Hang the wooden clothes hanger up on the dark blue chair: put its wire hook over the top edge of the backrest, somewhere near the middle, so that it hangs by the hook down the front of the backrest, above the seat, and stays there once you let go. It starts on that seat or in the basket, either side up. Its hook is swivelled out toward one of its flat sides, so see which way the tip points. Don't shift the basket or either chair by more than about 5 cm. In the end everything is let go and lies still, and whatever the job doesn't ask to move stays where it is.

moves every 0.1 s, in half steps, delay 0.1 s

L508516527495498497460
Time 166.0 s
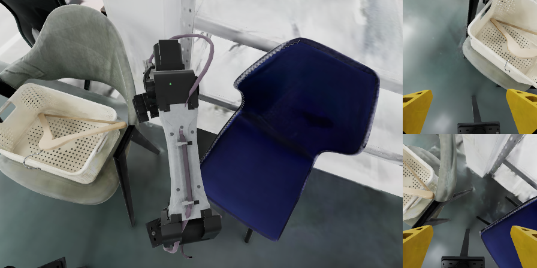C563 R488639340484590540592499538094 L361637285483589543593499538094

L517534553488496492460
L526558591480488488482
L529570614477480487500
L534570624478474492500
L532564625485470497500
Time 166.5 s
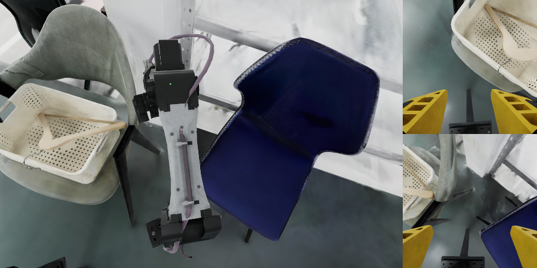C563 R488639340484590540592499538094 L369653303492596526592497538055

L536564622488468501500
L536566622491466502500
L539574620492466503500
L540580619495466504500
L539578601497468502500
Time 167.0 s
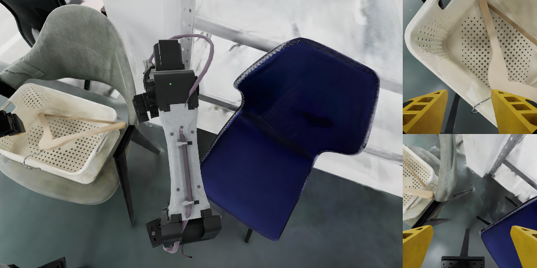C563 R488639340484590540592499538094 L379672326490599511586503551055

L535574587500468503500
L524558565502474503500
L515544554508478504500
L504526538508484504500
L499514524507490505500
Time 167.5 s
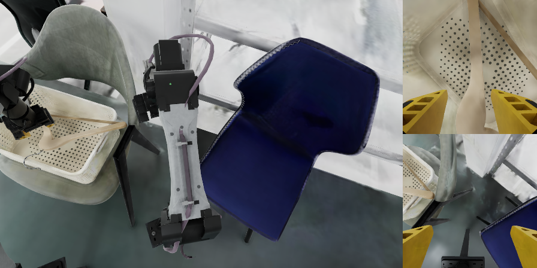C563 R488639340484590540592499538094 L385687338489599507578504562055

L497508515504494505500
L497504510
L499506508
L499506508
L499506508
L501504507
L501504507
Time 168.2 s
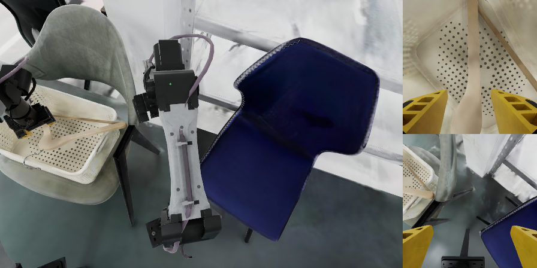C563 R488639340484590540592499538094 L385688339488599508577504564055

L501504507
L501502507
L499502506
L499502506
L499502506
L501502504
L499502506
L499502506
L501502504
L501502504
L501502504
L501502504
L501502504
L501502504
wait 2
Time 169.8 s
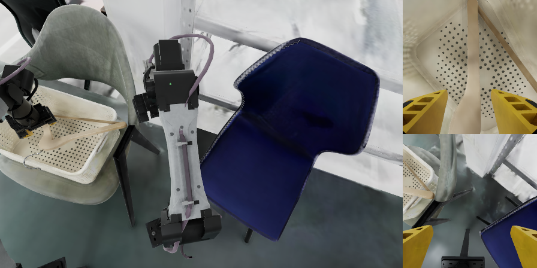C563 R488639340484590540592499538094 L385689339487599508577505564055

L498496504
L498496504
L499522511504500499500
L496548518506500501500
L495574509500500500500
L494588499
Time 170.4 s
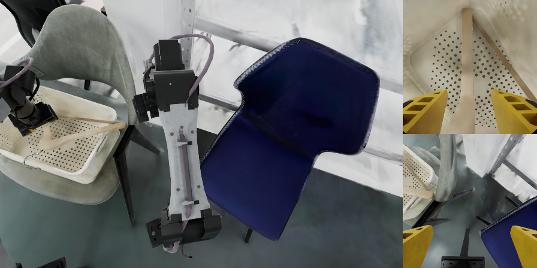C563 R488639340484590540592499538094 L385693344487598514577501564055

L493576495494500499500
L491560492
L491536489
L493524491
L494518489
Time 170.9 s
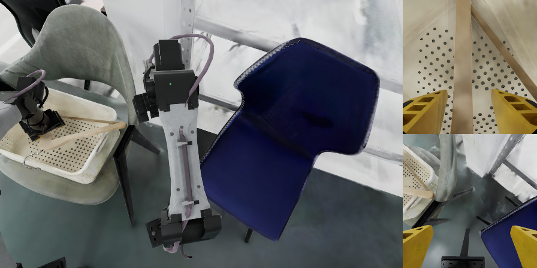C563 R488639340484590540592499538094 L385704345487598514577501564055

L494516489
L494514489
L494512489
L495512491
L495512491
L495510491
L495510491
L495510491
L495510491
L494510489
L494508489
L497508492
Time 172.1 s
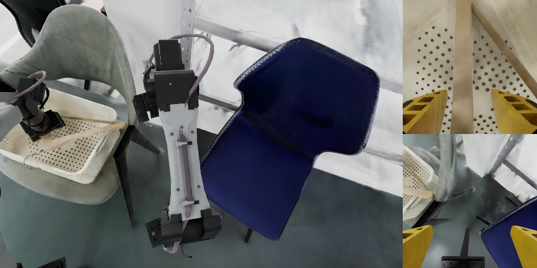C563 R488639340484590540592499538094 L385705344487598513577502564055

L497506492
L497506492
L497506492
L495504494
L496504495
L496504495
L496504495
L496504495
L496504495
L496504495
L496504495
L496504495
R500500500500500500460 L496502495497502500460
R500500500500500500460 L498502497497500500460
R500500500500500500469 L499502498499500498467
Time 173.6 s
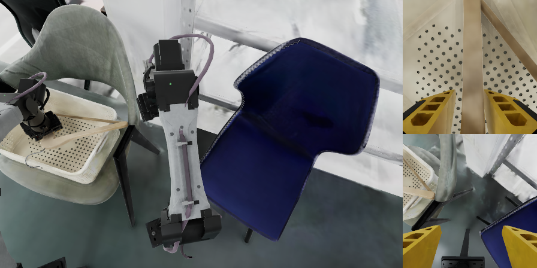C563 R488639340484590540592499538055 L384705344487598512577503564024

R500500500500500500487 L499500498500500500477
R500500500500500500494 L499502498499500498477
L498502497499500498477
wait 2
R476494486498500514500 L505474493
R454488470494500528500 L510446490
R418478448491500550500 L519394485506500501490
